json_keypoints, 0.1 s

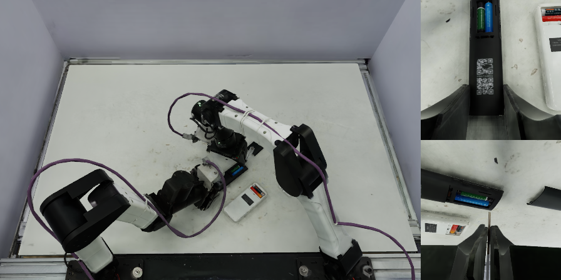R 311 -69 55, -1 -19 -98, 89 -45 7, 2. L 238 17 19, 56 -70 -45, -78 -62 0, 40. Camera -153 26 947, 51 0 -86, -1 -100 0
{"right": {"points": [312.8, -46.1, 172.4, 301.1, -64.0, 53.8, 321.0, -73.9, 55.4]}, "left": {"points": [170.8, 100.3, 73.3, 214.2, -2.0, 18.9, 261.2, 35.4, 19.1]}}

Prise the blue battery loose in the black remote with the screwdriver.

{"right": {"points": [312.1, -45.8, 165.1, 299.4, -65.2, 46.9, 317.2, -74.2, 48.2]}, "left": {"points": [161.9, 110.8, 60.7, 210.3, 19.6, -3.7, 241.2, 44.5, -3.4]}}
